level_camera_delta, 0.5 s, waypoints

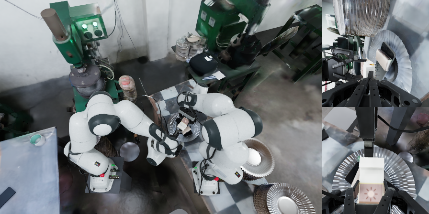R 185 1157 511, -23 92 -33, -81 0 59, 55. L 147 1151 445, 55 44 71, -26 90 -35, 0. Camera 1245, 1 87 49, 100 -1 0

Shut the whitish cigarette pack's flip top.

R500500499500500500460 L497477511501499501501
